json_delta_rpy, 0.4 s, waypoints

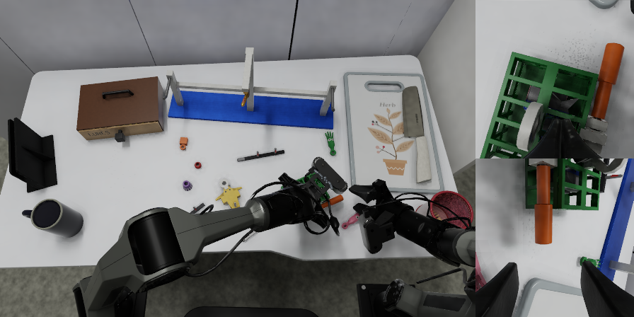R 233 -253 64, 55 53 -65, 61 29 74, 47. L 234 -139 60, 29 -28 -92, -77 -63 -5, 0. Camera 3 -5 844, 40 4 -92, 0 -100 -4

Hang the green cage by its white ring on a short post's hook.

{"right": {"position": {"x": 63.8, "y": -67.1, "z": 35.9}, "rotation": {"roll": -11.6, "pitch": -12.2, "yaw": -16.3}, "grip": 0.48}, "left": {"position": {"x": -41.6, "y": 41.8, "z": 67.8}, "rotation": {"roll": -1.9, "pitch": -0.2, "yaw": -0.3}, "grip": 0.53}}
